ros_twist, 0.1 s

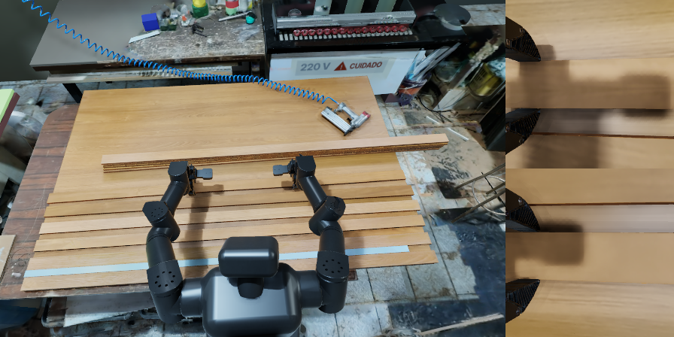R 607 -261 14, 13 0 -99, 99 1 13, 57. L 603 282 16, 11 0 -99, -99 0 -11, 56. Camera -108 -2 1424, 50 -3 -87, -6 -100 0

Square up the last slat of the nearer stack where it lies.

right_twist: {linear: {x: -0.003, y: -0.001, z: 0.034}, angular: {x: 0.00, y: 0.00, z: 0.00}}
right_gripper: {position: 0.050}
left_twist: {linear: {x: -0.003, y: 0.001, z: 0.034}, angular: {x: 0.00, y: 0.00, z: 0.00}}
left_gripper: {position: 0.049}
